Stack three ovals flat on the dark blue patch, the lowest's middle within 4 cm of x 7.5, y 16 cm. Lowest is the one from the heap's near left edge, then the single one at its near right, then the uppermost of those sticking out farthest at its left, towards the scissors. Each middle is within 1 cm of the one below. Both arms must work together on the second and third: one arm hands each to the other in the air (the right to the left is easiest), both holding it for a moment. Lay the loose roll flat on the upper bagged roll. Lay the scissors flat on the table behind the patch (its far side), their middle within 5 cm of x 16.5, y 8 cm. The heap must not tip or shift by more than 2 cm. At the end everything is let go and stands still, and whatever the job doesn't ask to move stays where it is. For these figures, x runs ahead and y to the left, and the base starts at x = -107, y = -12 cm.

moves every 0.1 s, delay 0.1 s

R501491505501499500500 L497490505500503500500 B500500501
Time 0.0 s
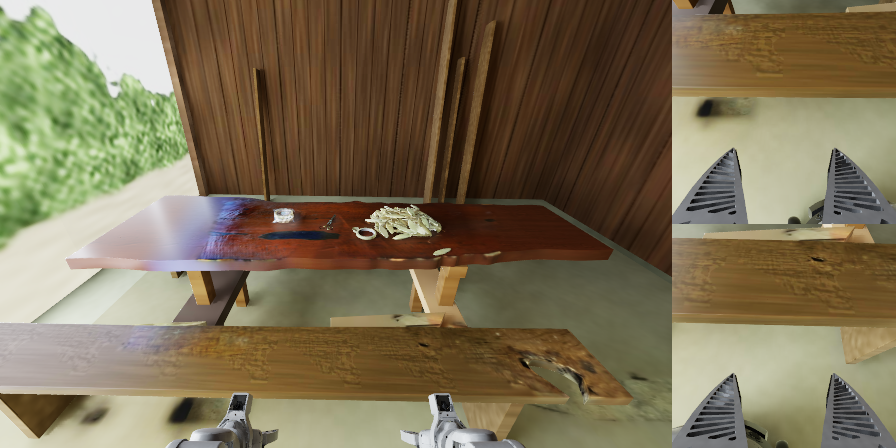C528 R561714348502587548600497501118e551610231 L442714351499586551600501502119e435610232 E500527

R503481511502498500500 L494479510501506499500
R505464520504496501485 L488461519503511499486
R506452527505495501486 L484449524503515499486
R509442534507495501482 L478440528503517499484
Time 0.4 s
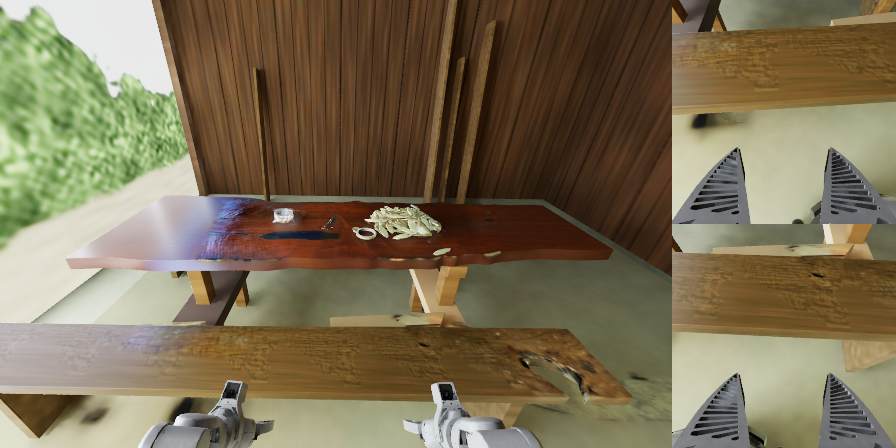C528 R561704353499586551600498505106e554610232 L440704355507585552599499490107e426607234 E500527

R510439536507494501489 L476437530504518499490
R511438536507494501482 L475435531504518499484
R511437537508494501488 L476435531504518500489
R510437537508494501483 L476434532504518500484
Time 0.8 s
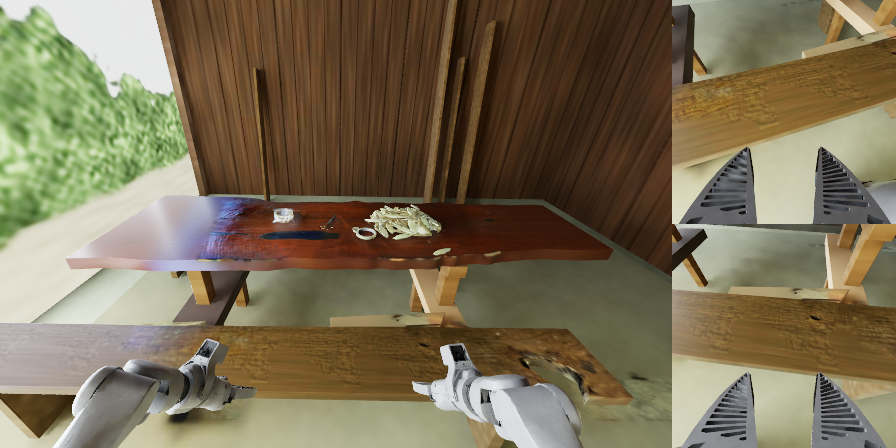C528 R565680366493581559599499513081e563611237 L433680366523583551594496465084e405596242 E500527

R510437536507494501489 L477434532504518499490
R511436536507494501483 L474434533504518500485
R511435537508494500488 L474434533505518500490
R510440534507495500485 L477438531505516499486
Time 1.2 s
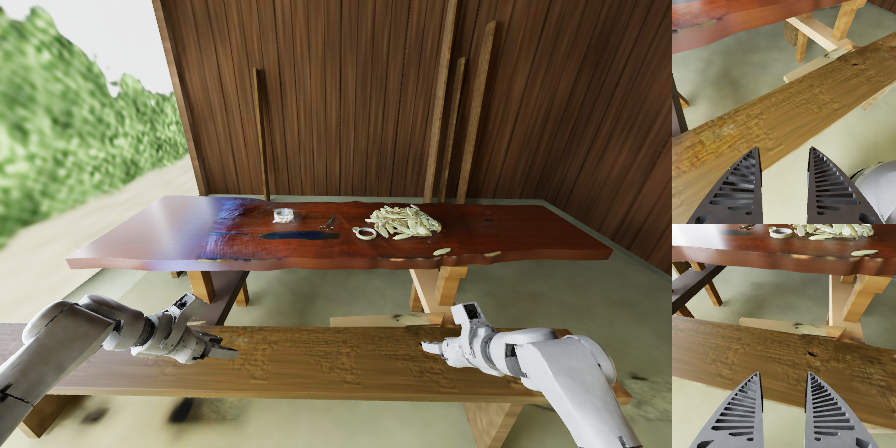C528 R568656379486574565598499522056e573610248 L426654377538580547581495441061e389578254 E500527

R508445531506496501491 L478442529504514499491
R507459523505497501492 L484455523503510499493
R505472516504498500500 L488465519503507500500
R502487508 L495482510502504500500e495481509
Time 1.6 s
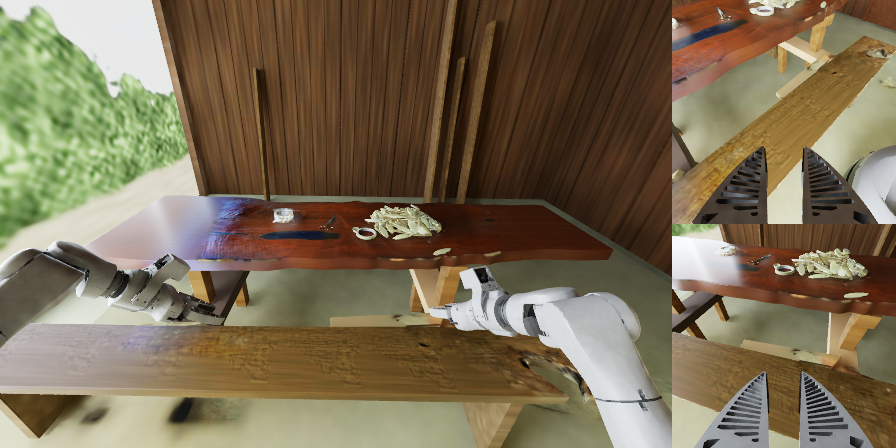C528 R571638389482569570596498527041e580607258 L419636385548577541569496427047e384564264 E500527

R501495504 L496491506e496487502
L496497503
L499499502
hold
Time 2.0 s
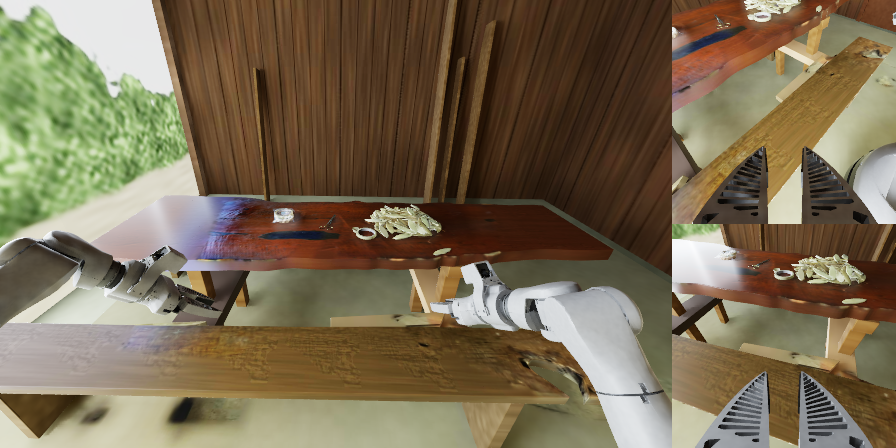C528 R572636390482568571596497527040e581607260 L418633387549577541567498426046e383560266 E500527

hold
hold
B505501500
B510502500
B515503500
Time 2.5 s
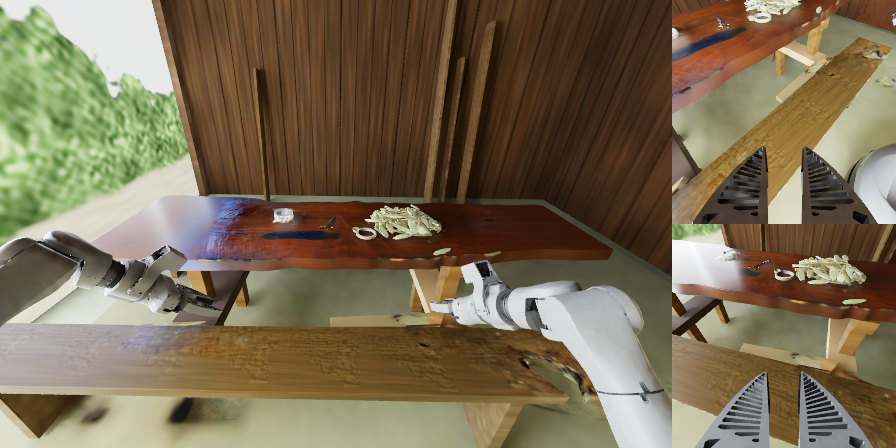C528 R572636390482568571596498527040e581607260 L418633387549577541567498426046e383560267 E500527

B519504499
B520505499
B521505499
B521505499
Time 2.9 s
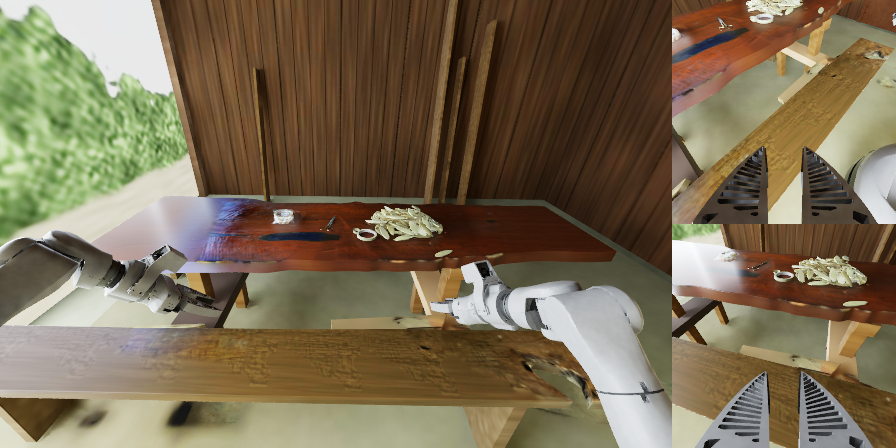C528 R574637390482568571596498527040e583608259 L420634387549577541566498425046e384562267 E500527

B522505500
B522505500
B522506499
B522506499
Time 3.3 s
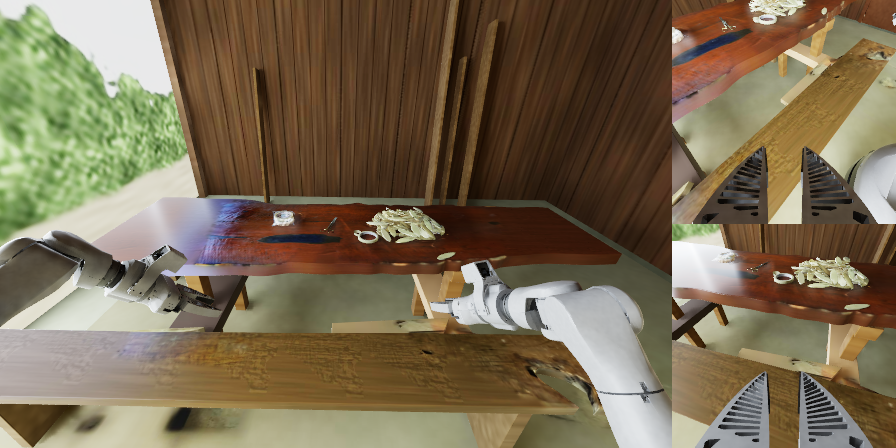C528 R575637391481568571596498528040e586608261 L422634387549577542567498426046e387562266 E500527

B522506499
B522506499
B522505499
B521505499
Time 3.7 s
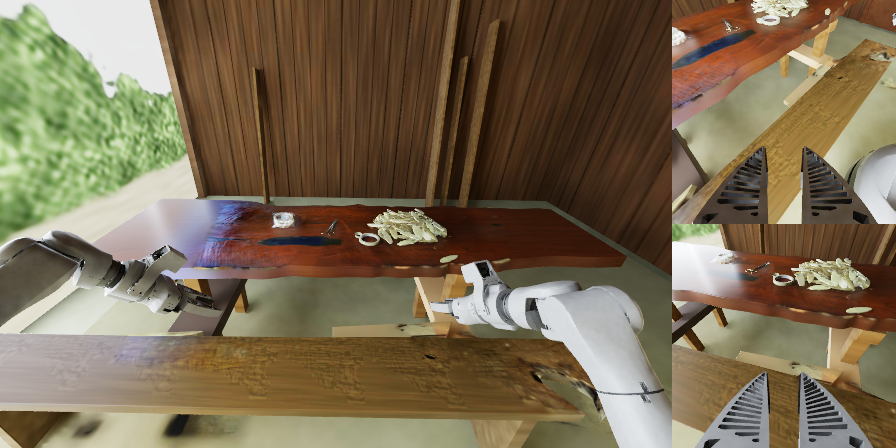C527 R569637394482568571596498527040e578608263 L416634392549577541566498425046e380561271 E500527

B521505499
B521505499
B521505499
B522505499
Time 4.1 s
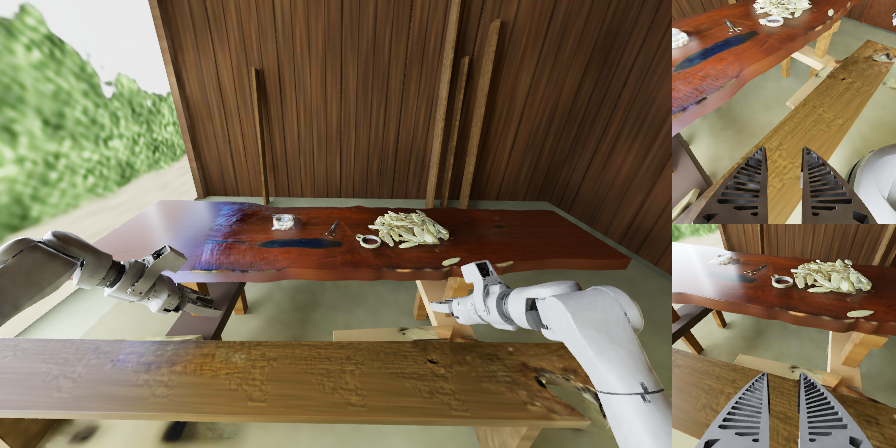C528 R571637393482568571596498527040e581607262 L417634389549577542567498426046e382561269 E500527

B522505498
B522506499
B522506499
B522506499
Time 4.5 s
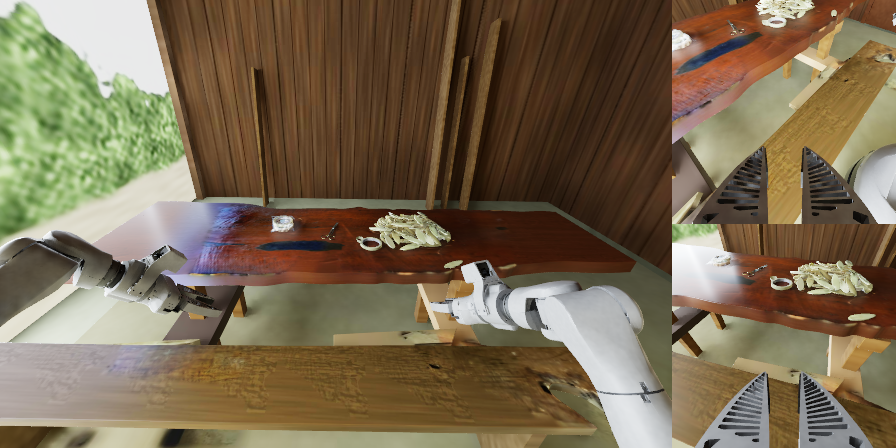C528 R569638391482568571596498527040e579609260 L416635388549577541566498425046e380562268 E500527

B522505499
B522505499
B522505498
B521505498
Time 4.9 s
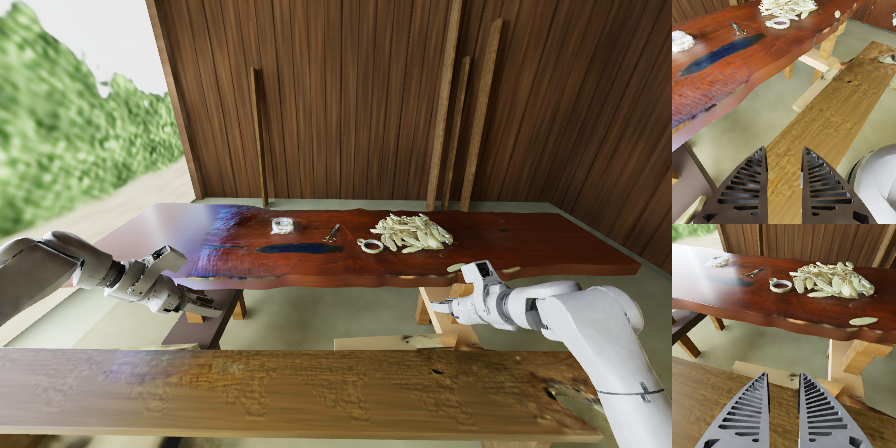C527 R571636394481568571596498528040e581606263 L417633390549577542567498426046e383560269 E500527

B521505499
B521506499
B522506499
B522506499
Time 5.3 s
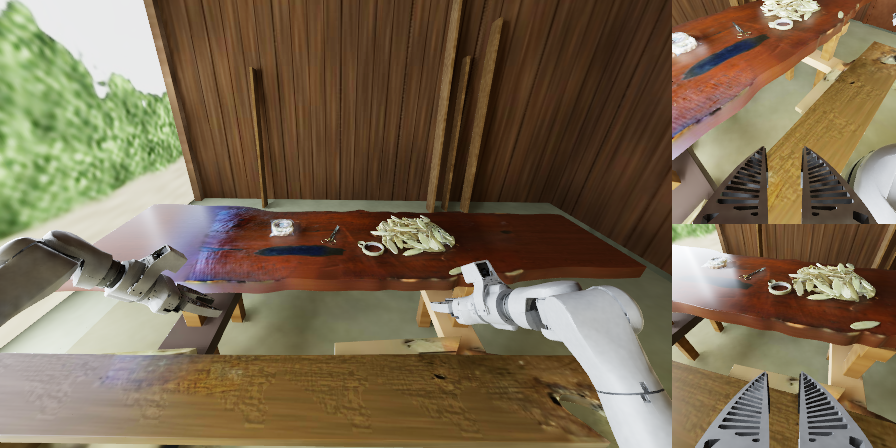C528 R570635387481568571596498528040e580606257 L416632383549577542567498426046e382560262 E500527

B522505499
B522505498
B522505498
B522505499
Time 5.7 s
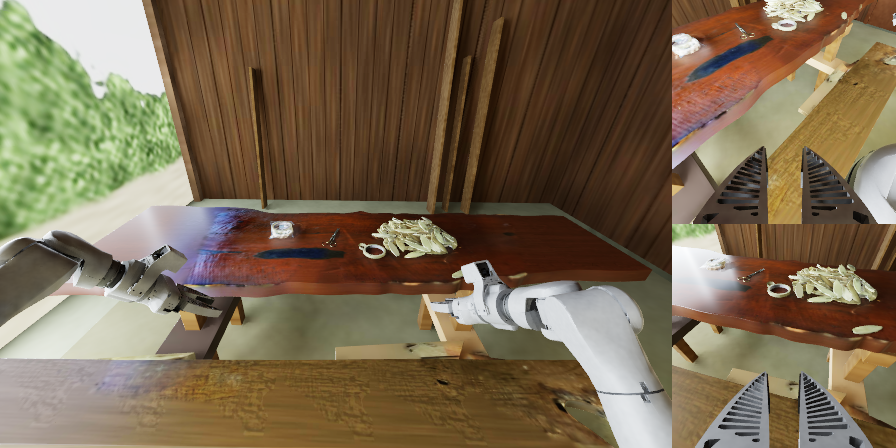C527 R569634395482568571596498527040e578604264 L415631393549577541566498425046e379558272 E500527

B522505499
B522506499
B521506499
B521506499
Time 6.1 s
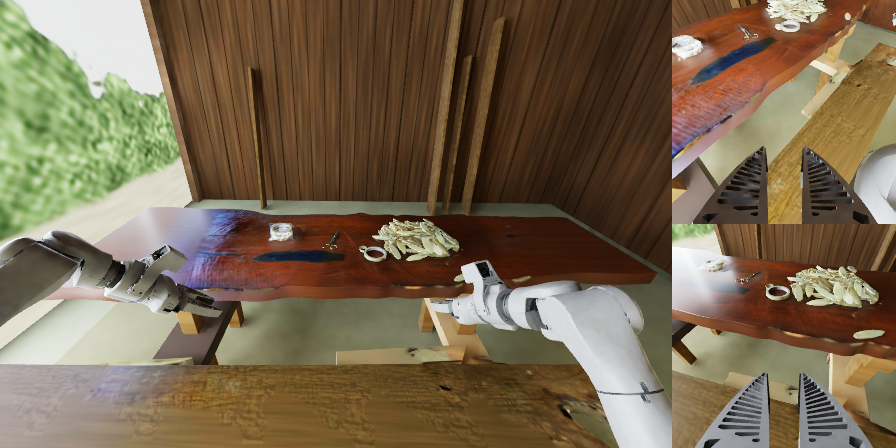C527 R572637391482568571596498527040e582608260 L419634388549577541567498426046e383561267 E500527

B521505499
B521505499
B522505498
B522505498
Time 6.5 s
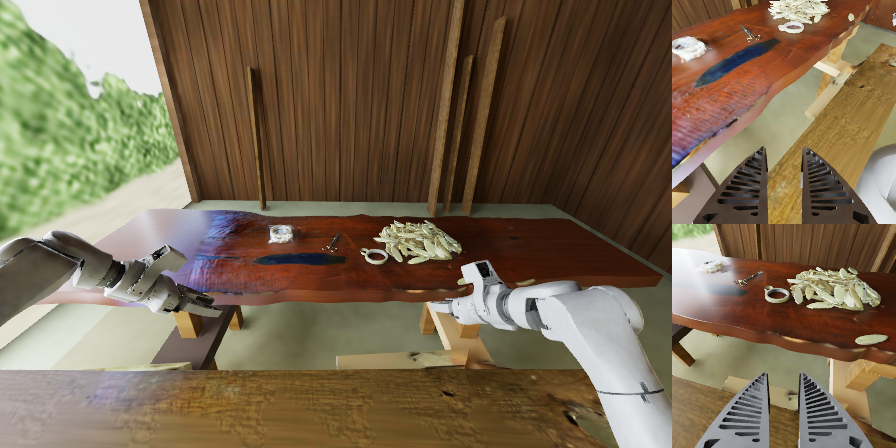C527 R572635391482568571596498527040e581606261 L419632389549577541567498425046e383559268 E500527

B522505499
B522506499
B522506499
B522506499
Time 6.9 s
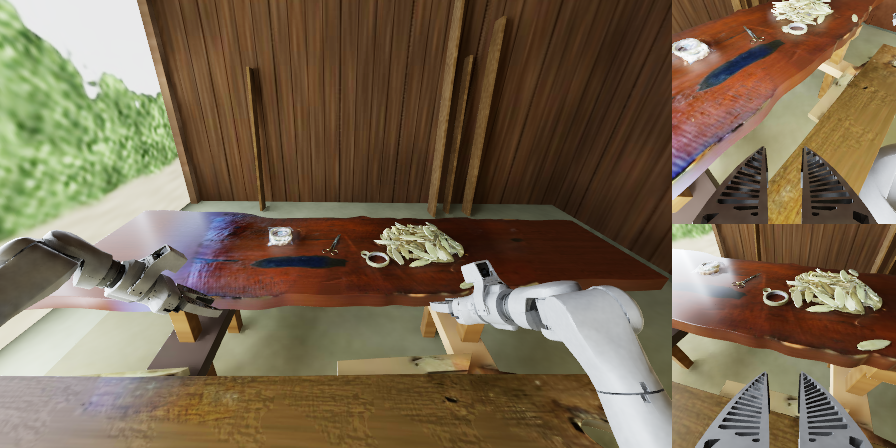C528 R571637390482568571596498527040e580607260 L418633388549577541566498425046e381561267 E500527

B522505499
B522505499
B521505498
B521505498
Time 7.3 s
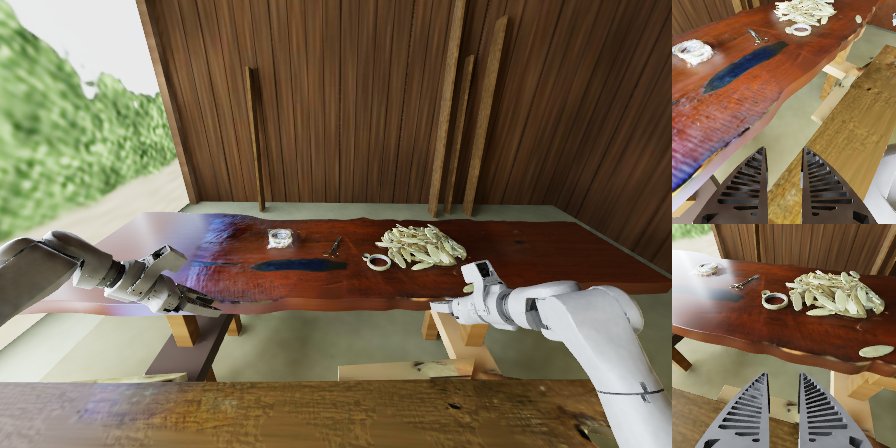C528 R572637392482568571596498527040e582608261 L418634388549577542567498426046e383562268 E500527

B521505499
B521506499
B522506499
B522506499
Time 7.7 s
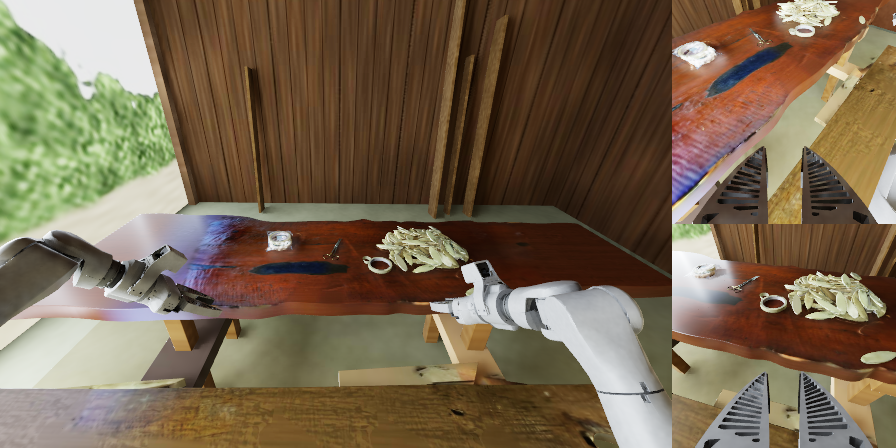C528 R575641392482568571596498527040e585611261 L422638389549577541567498426046e386565268 E500527

B522505499
B522505499
B522505499
B522505498
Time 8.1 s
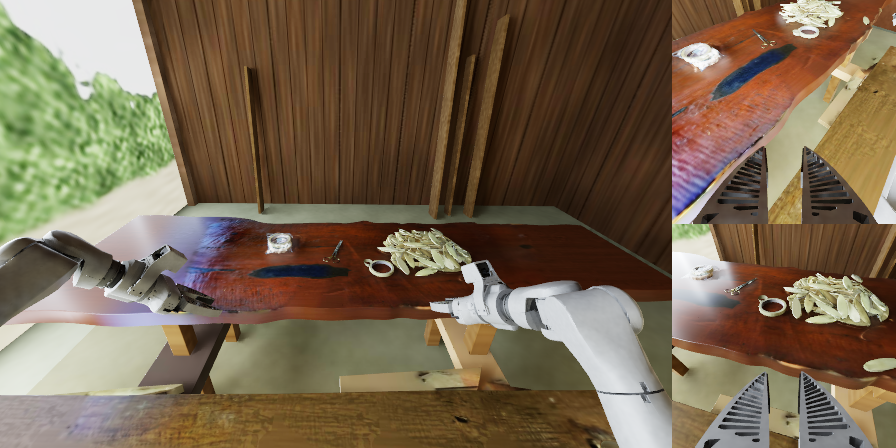C527 R570639391482568571596498527040e580610260 L417636388549577541567498425046e381563268 E500527

B522505498
B522506499
B521506499
B521506499
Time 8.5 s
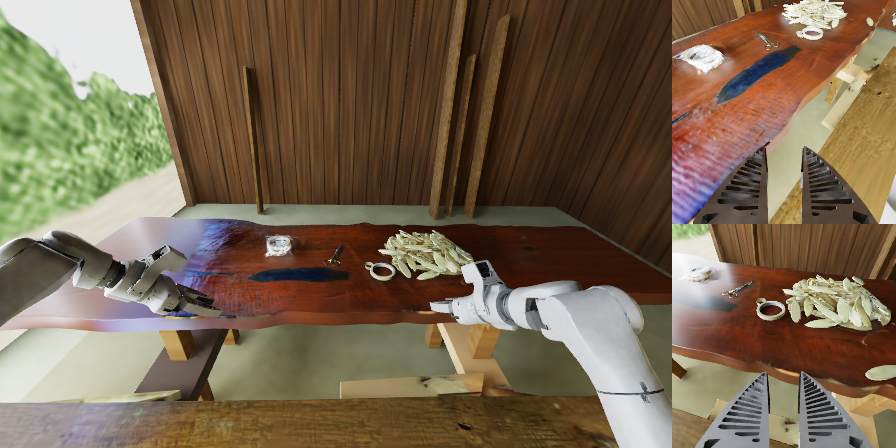C527 R570635392482568571596498527040e580605262 L417632390549577541567498425046e381559269 E500527

B521505499
B522505499
B522505498
B522505498
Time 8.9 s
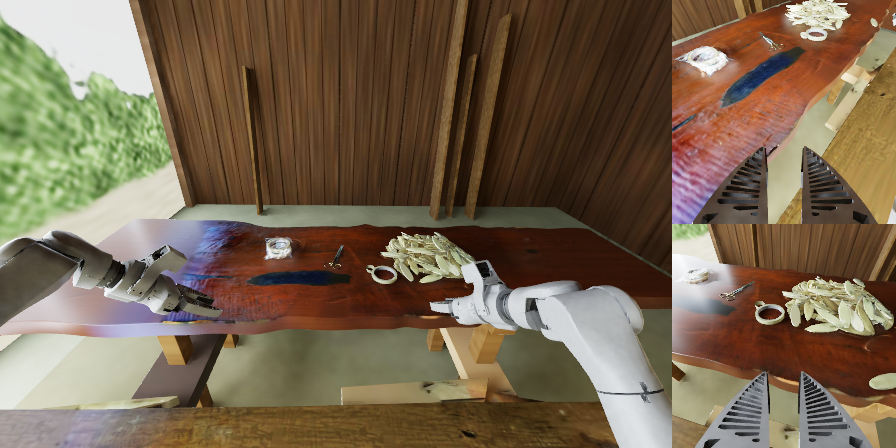C528 R569638392482568571596498527040e579609261 L416635389549577541567498426046e381563268 E500527

B522506499
B522506499
B522506499
B522505499
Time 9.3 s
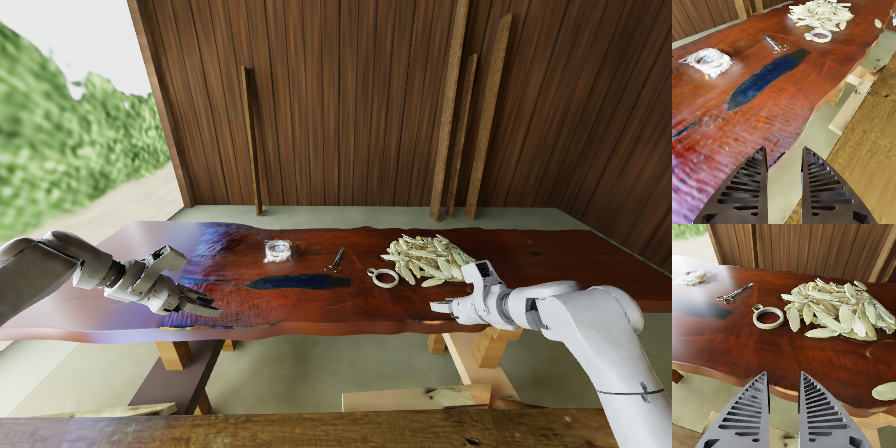C527 R568633395481568571596498528040e579604264 L415630391549577542567498426046e380557270 E500527

B521505499
B521505499
B521505499
B521505498
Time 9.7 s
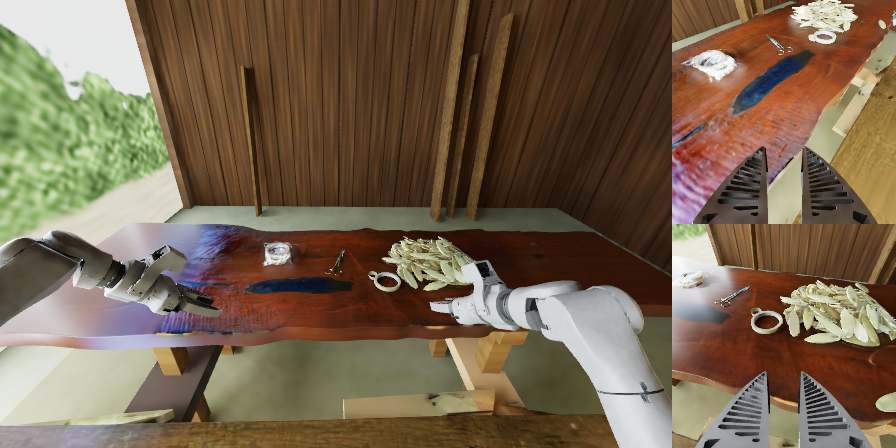C527 R572636392481568571596498528040e582607261 L419633388549577542567498426046e384561267 E500527

B522506498
B522506498
B522506499
B522505499
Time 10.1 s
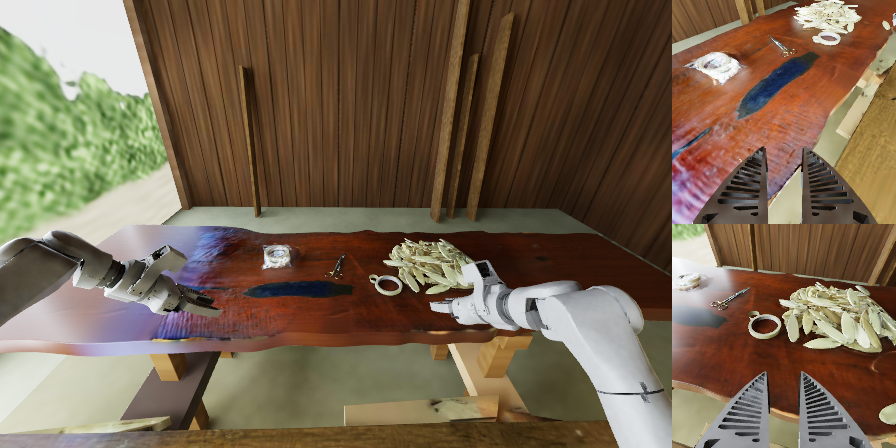C527 R573635396481568571596498528040e584606265 L420632392549577542567498426046e385560271 E500527

B522505499
B522505499
B522505499
B521506499
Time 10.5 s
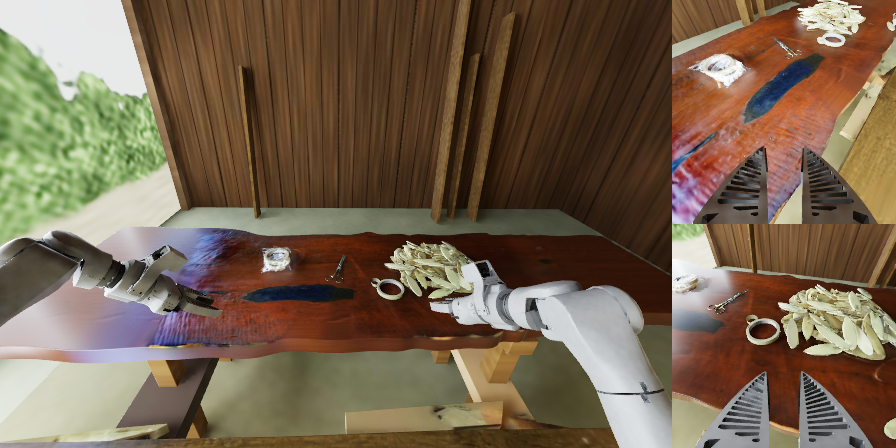C527 R572636391482568571596498527040e581607260 L419633388549577541567498425046e383560268 E500527

B521506499
B521506499
B522505498
B522505499
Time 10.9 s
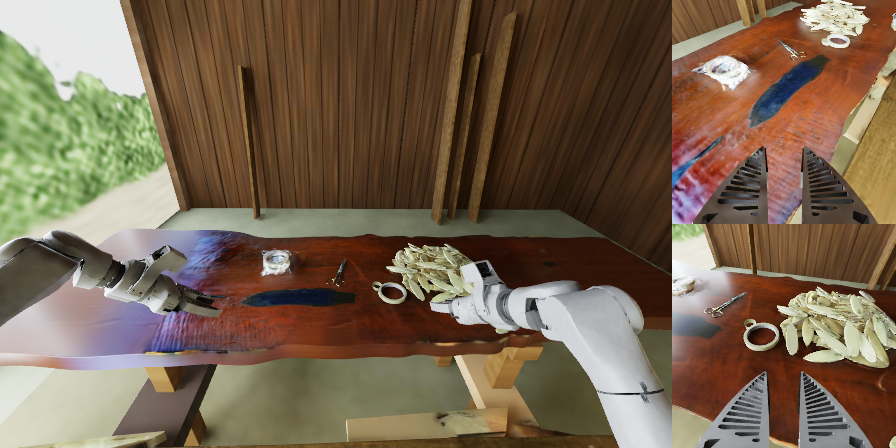C527 R567634391482568571596498527040e576605260 L414631389549577541566498425046e378558269 E500527

B522505499
B522505499
B522505498
B522506498
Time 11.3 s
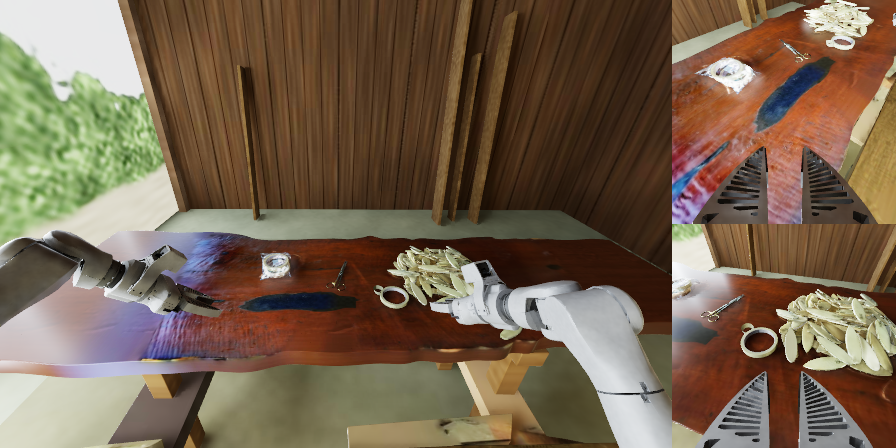C528 R573638390482568571596498527040e582608259 L420634387549577541567498426046e384562266 E500527

B521506499
B521506499
B521505499
B522505499
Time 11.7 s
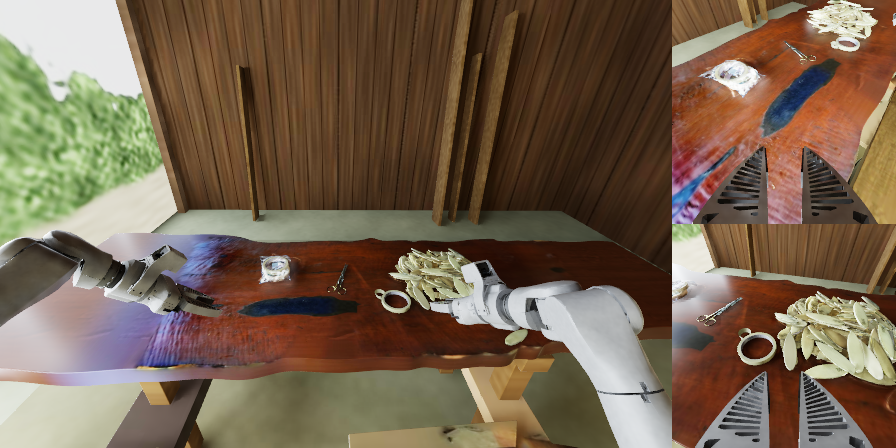C528 R573637390482568571596498527040e582608260 L419634387549577541567498426046e384562267 E500527

B522505499
B522505499
B522506498
B522506498
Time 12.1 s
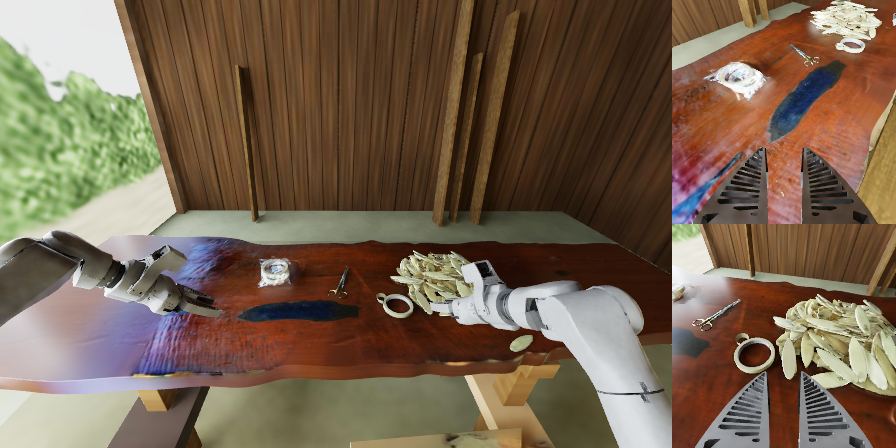C527 R573635393481568571596498528040e583606263 L420632389549577542567498426046e385559269 E500527

B522506499
B521505499
B521505499
B521505499
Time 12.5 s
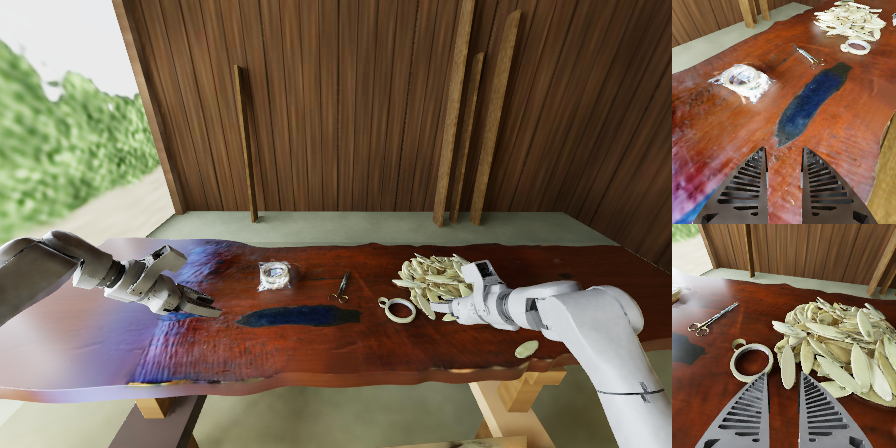C527 R573636390481568571596498528040e584607260 L420633386549577542567498426046e385561265 E500527

B521505498
B522506498
B522506499
B522506499
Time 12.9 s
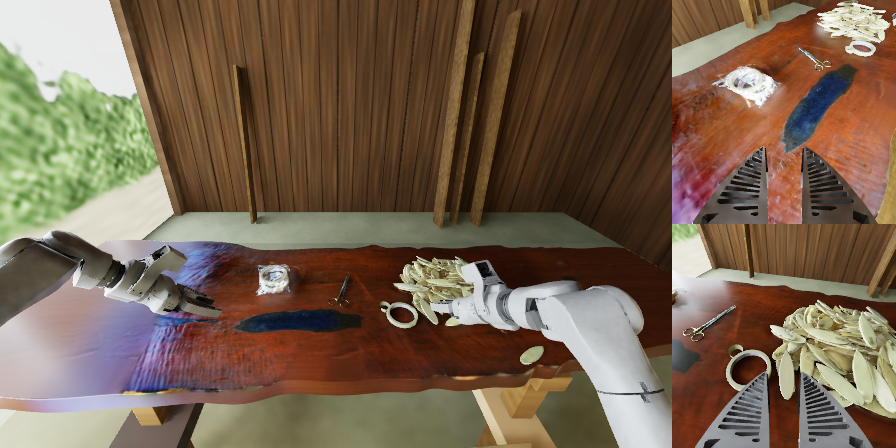C528 R573636391482568571596498527040e582607261 L419633389549577541566498425046e383561269 E500527

B522506499
B517504499
B512503499
B507502499
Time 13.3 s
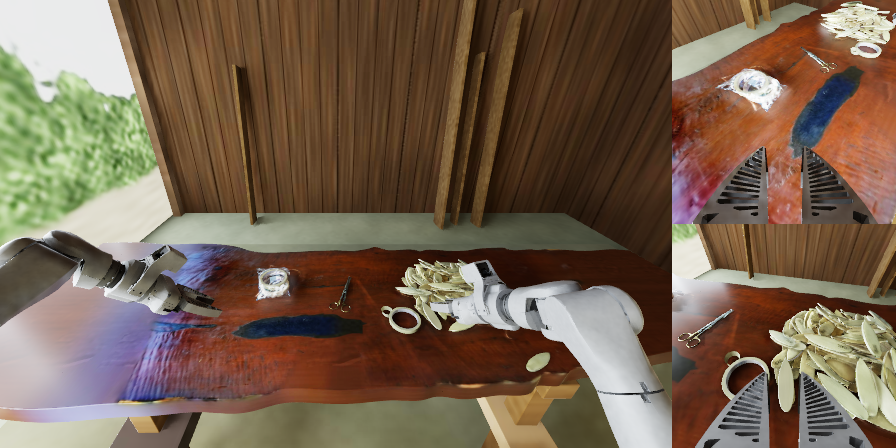C527 R573633387482568571596498527040e583604257 L420630384549577542567498426046e385557263 E500527

hold
hold
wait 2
R501511503500499503500
R501522506500498507500
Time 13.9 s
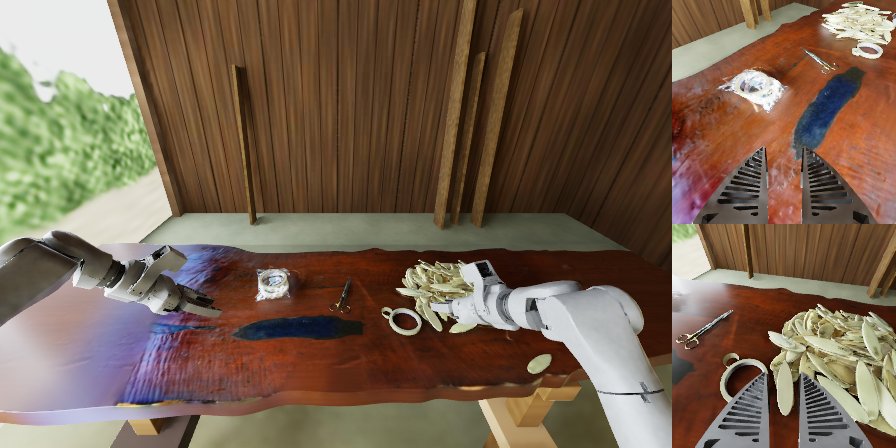C527 R569634394481568571596498528040e579605263 L416631390549577542567498426046e381558269 E500527

R502528505499498508500
R501528504499498507500
R501516502500499503500
R500507499
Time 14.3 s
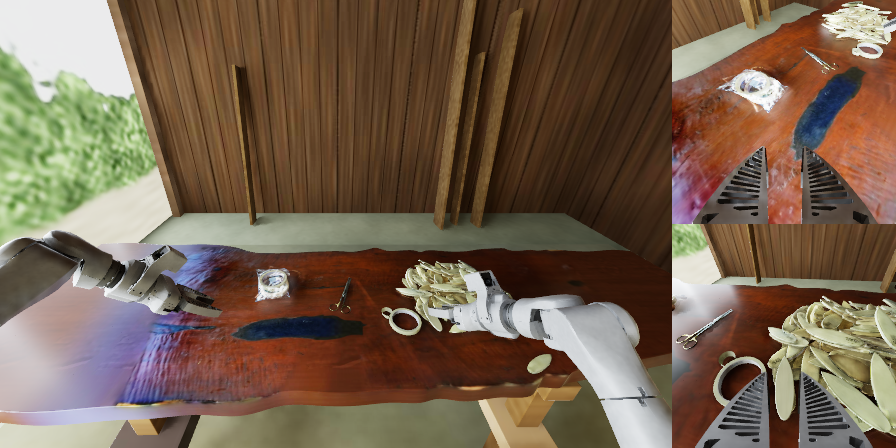C527 R570643397473566570595507530040e580605262 L416631390549577542567498426046e381558269 E500527

R499502498
R500502499
hold
hold
R500502499
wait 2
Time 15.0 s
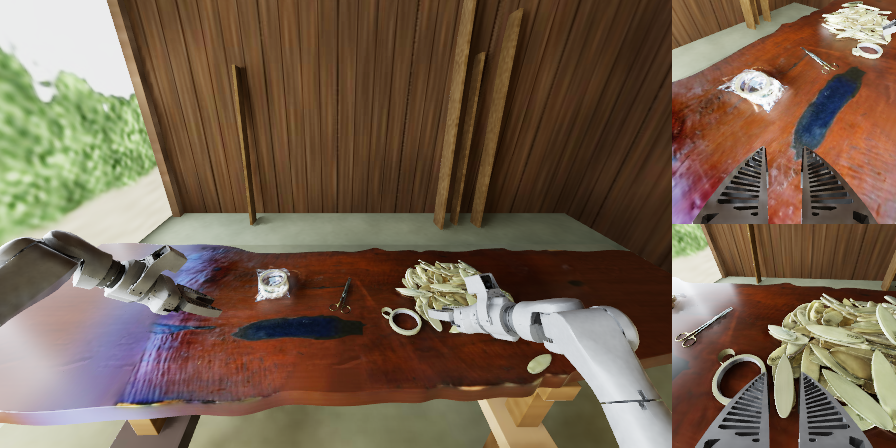C527 R570644397472566570595507531040e580605262 L416631390549577542567498426046e381558269 E500527

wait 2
R499506503
R497511507
R496514508
R496512509
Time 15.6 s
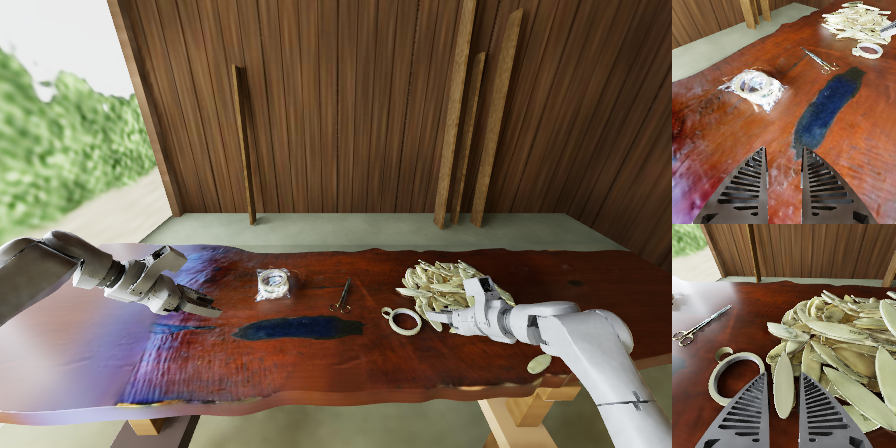C527 R569647398472566570595508530040e579605262 L416631390549577542567498426046e381558269 E500527

R498507507
R498504505
R499502505
R499502505
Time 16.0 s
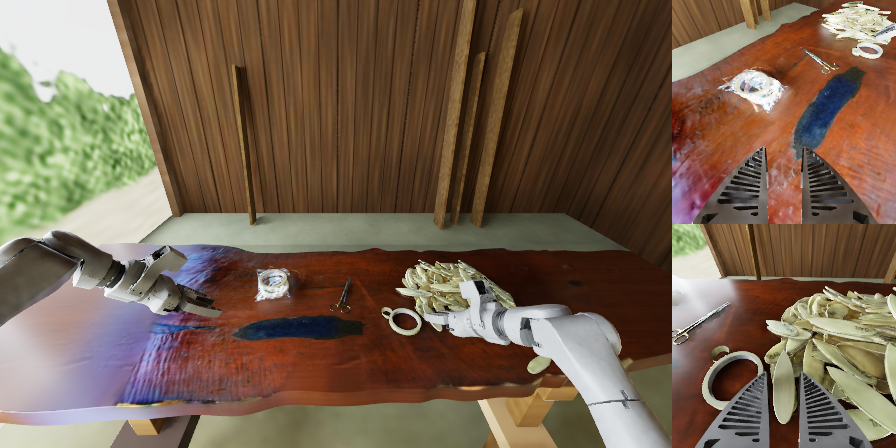C527 R568650399472566570595508530040e578605262 L416631390549577542567498426046e381558269 E500527

R499501504500501500495
R499500503500501500495
R500499502500500500490
R501499502500500499490
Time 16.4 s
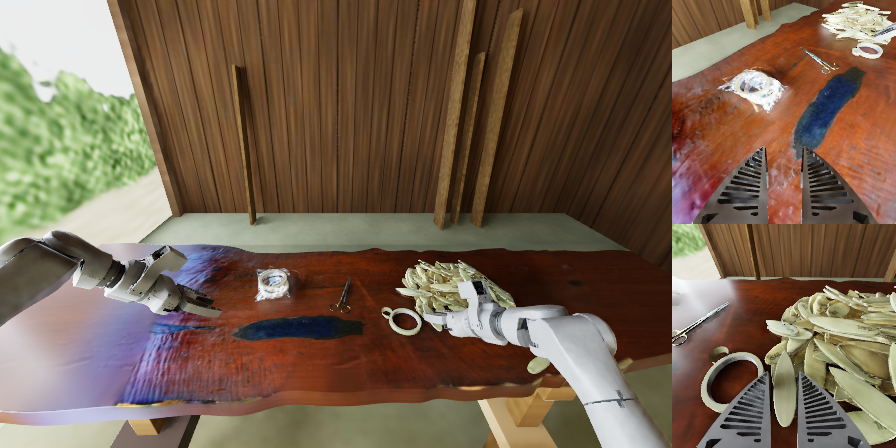C527 R568651400472566570595509530033e577605263 L416631390549577542567498426046e381558269 E500527

R501499502500500499490
R500500501500500499490
R500500500500500500495
R500500500500500500495
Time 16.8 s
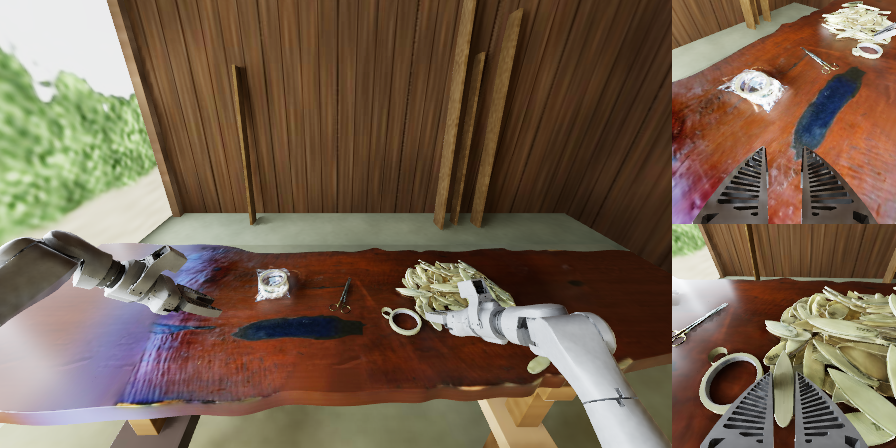C527 R568650400473566570595508530026e577605263 L416631390549577542567498426046e381558269 E500527

R500500500500500500495
R500500500500500500505
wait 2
R498489500
R496478500
R475472500502500500500
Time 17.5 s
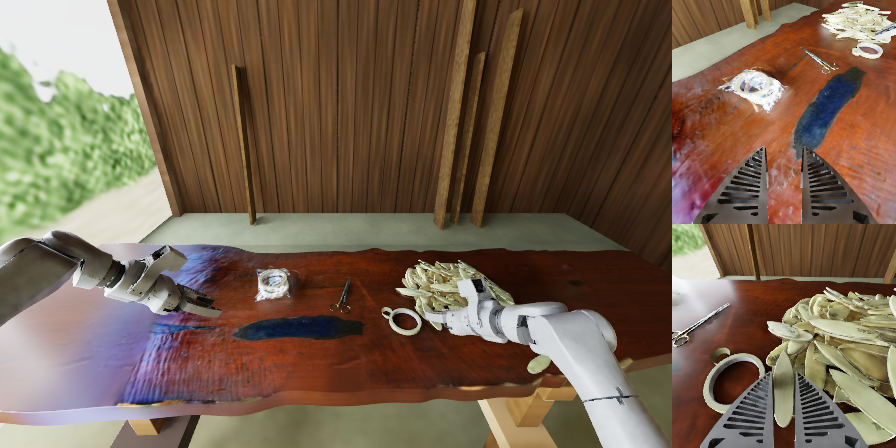C527 R567648400473566570595508530026e576605263 L416631390549577542567498426046e381558269 E500527

R456473500504501500500
R439483497504501501500
R436492495503501502500
R434502493502500502500
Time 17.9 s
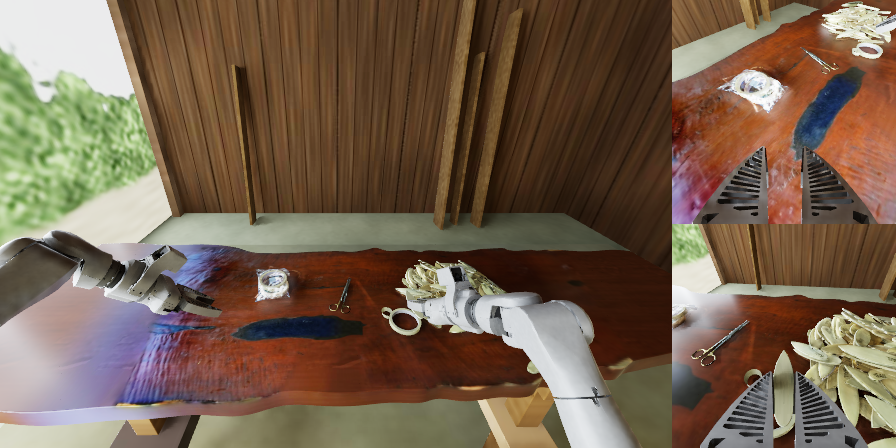C527 R550638400474563574596506529027e567607262 L416631390549577542567498426046e381558269 E500527

R435507493502501501500
R435507494
R434504494500501500500
R436503495499501499500
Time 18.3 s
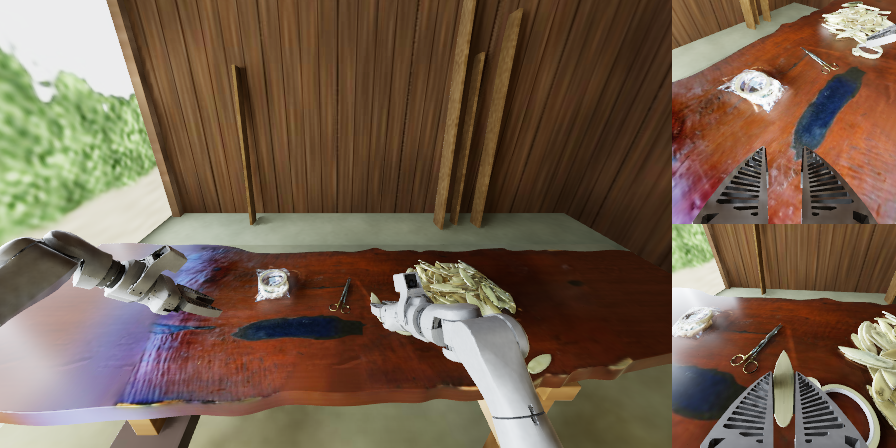C527 R524640398475561576596505528027e550607258 L416631390549577542567498426046e381558269 E500527

R435503495497500500500
R435501496496500499500
R435499497495501499500
R434500497493500499500
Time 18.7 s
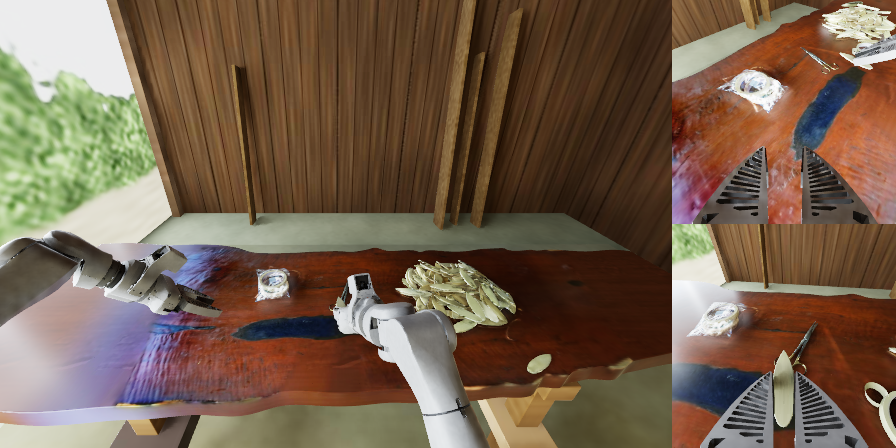C527 R498641396478564573596503526026e533603258 L416631390549577542567498426046e381558269 E500527

R433501497492500498500e461473521
R433506497492500498500e465471521
R433512497493499498500
R443515497494499499500
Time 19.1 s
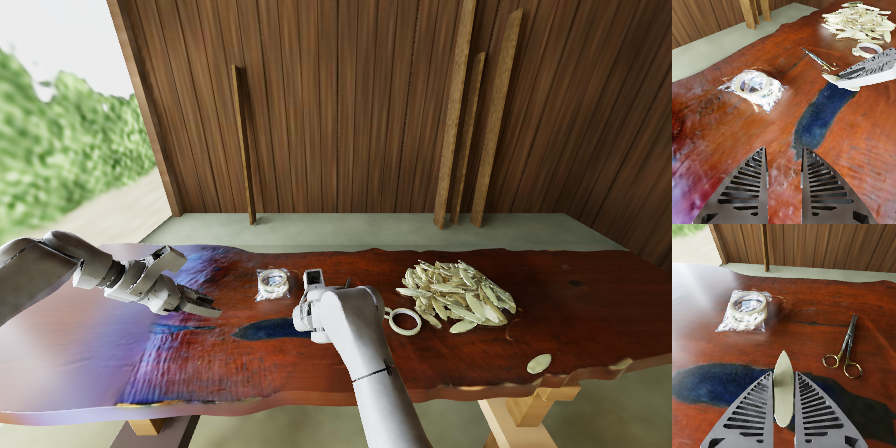C527 R473644394482573566597502525026e519593265 L416631390549577542567498426046e381558269 E500527

R459516500496500499500
R480515502
R492513502
R498509500e511506509
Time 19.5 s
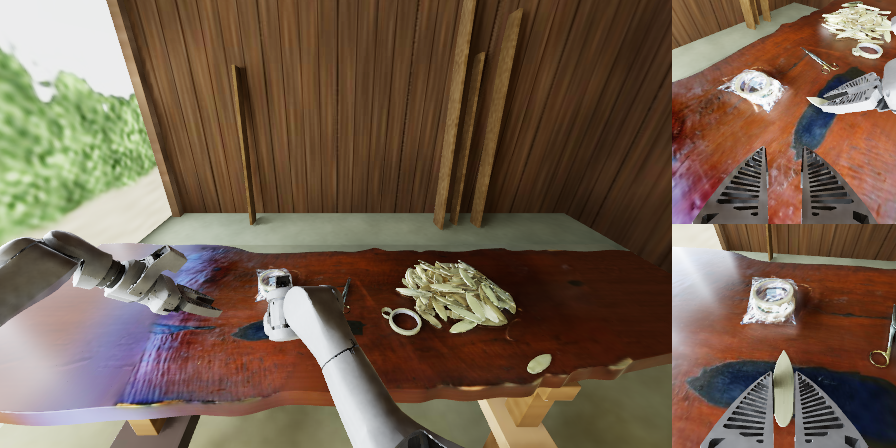C527 R459650393483576562597502525026e516588272 L416631390549577542567498426046e381558269 E500527

R498505499e513506510
R505504504
R501504502
R498503500499500500514
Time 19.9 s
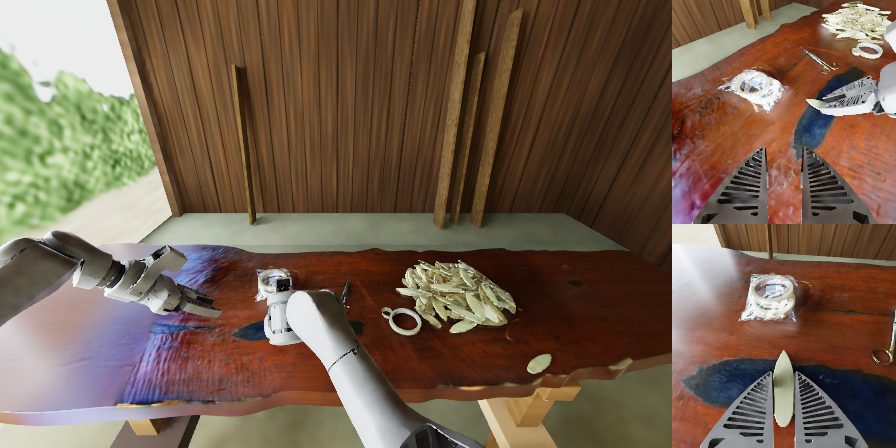C527 R459652394483576562597502525026e519590274 L416631390549577542567498426046e381558269 E500527

R497502499499499500511e505501505
R497500499499499501507e505502504
hold
hold
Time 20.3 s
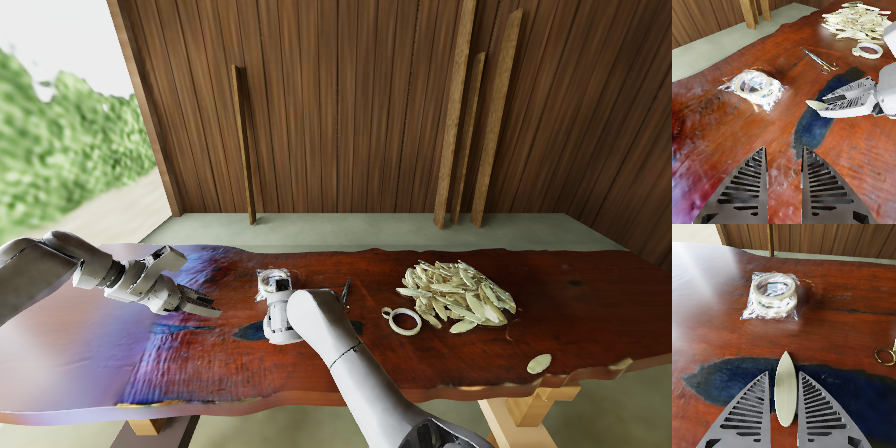C527 R459653393482577561597502526036e520590275 L416631390549577542567498426046e381558269 E500527

hold
hold
hold
hold
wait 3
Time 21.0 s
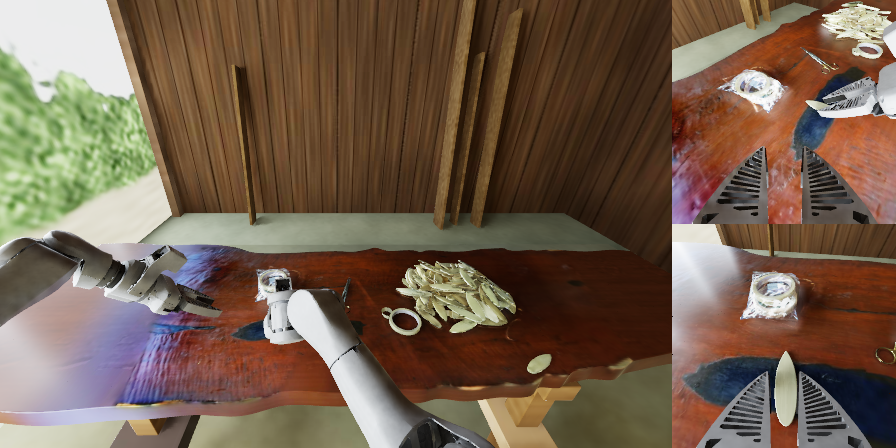C527 R459653393482577561597502526036e520590275 L416631390549577542567498426046e381558269 E500527

R502489495500501500505
R503478490500501500505
R519477483502504500507
R537479481504508500506e508518470 Le497491499
R555491481504512500500e513521464 Le496489499
